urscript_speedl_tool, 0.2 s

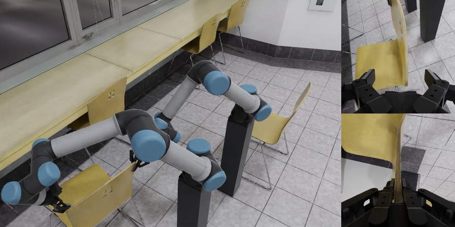R -203 1224 1074, -52 73 -44, 80 24 -54, 10. L -461 1083 779, 32 80 51, 59 25 -77, 85. Camera 1249, 0 62 78, 100 0 0

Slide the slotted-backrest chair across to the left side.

speedl(in_tool([-0.023, -0.011, -0.033, 0.00, 0.00, 0.00]), a=5) # right
rq_move(255) # right
speedl(in_tool([0.000, 0.000, 0.000, 0.00, 0.00, 0.00]), a=5) # left
rq_move(0) # left
